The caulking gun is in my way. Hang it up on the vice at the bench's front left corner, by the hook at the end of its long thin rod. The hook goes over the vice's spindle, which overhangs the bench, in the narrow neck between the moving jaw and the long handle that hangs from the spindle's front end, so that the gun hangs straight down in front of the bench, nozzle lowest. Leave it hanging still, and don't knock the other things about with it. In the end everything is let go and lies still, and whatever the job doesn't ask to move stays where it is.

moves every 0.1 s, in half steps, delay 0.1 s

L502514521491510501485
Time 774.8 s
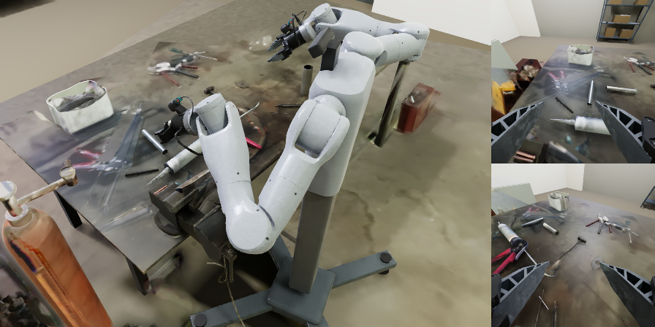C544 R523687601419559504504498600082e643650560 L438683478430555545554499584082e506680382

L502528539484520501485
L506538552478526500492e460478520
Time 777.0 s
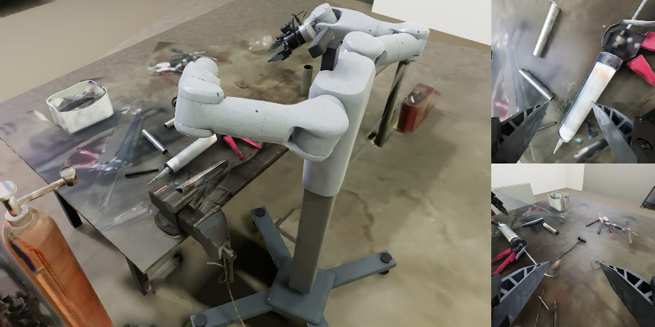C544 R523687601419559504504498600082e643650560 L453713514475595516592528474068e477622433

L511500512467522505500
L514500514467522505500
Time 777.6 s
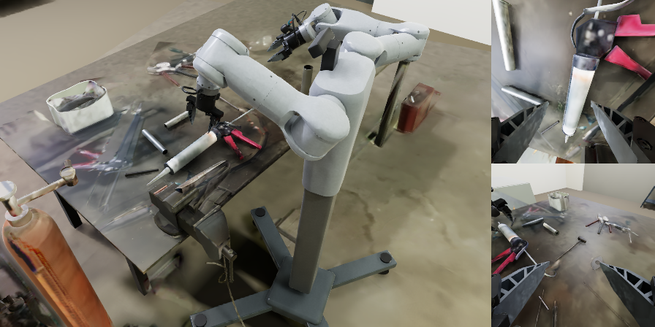C544 R523687601419559504504498600082e643650560 L461714517474596488583516446068e490610461

L514500510477514508500
L514500507482510505500
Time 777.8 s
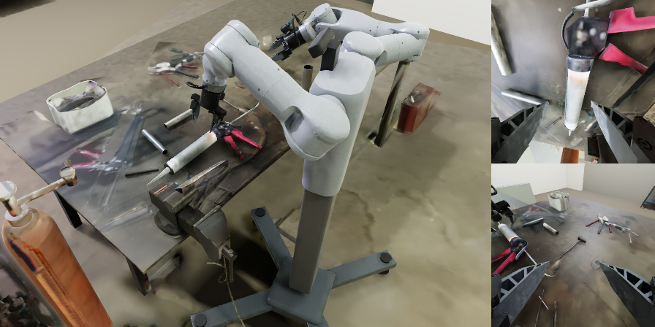C544 R523687601419559504504498600082e643650560 L463714518471594481579513441068e495610468

L509500506487508506500
L508500504491506504500
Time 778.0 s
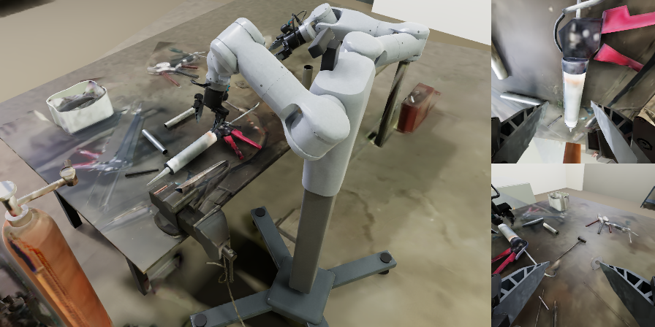C544 R523687601419559504504498600082e643650560 L464714519468592478577512438068e498610472

L508500504491506504500
L506500506491506504500
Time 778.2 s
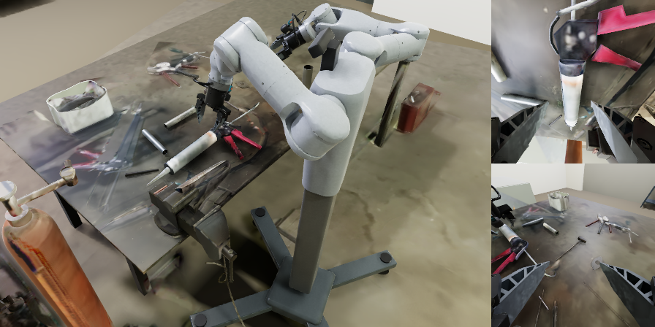C544 R523687601419559504504498600082e643650560 L465714519467591475576510436068e500611474

L509500503489506502500
L508500504491504504500
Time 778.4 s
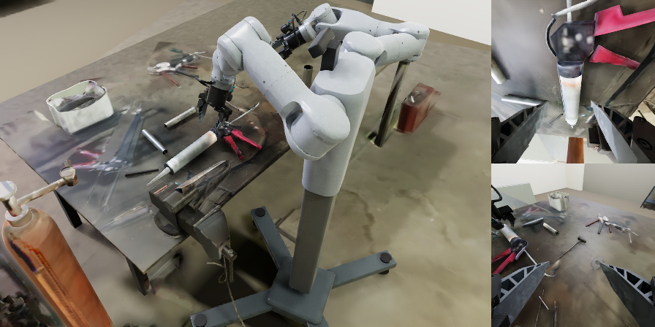C544 R523687601419559504504498600082e643650560 L467714519466590473575508434068e502611476

L504500502495502503500
hold
